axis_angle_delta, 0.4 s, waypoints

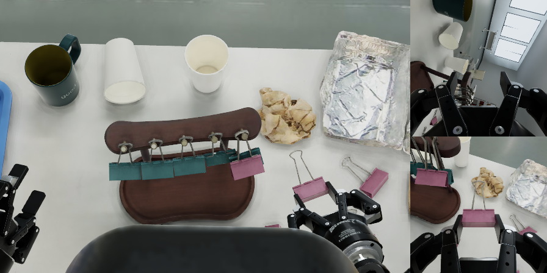R 329 -175 144, 73 25 -63, 37 -93 6, 50. L 320 249 213, 92 -31 -22, 28 16 95, 67. Camera 48 -13 1149, 35 1 -94, 2 -100 0

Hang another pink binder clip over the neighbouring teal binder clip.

right position: -1.2 6.2 7.1; rotation: -0.30 -0.80 0.53 9.6; gripper: 0.8
left gripper: 6.8
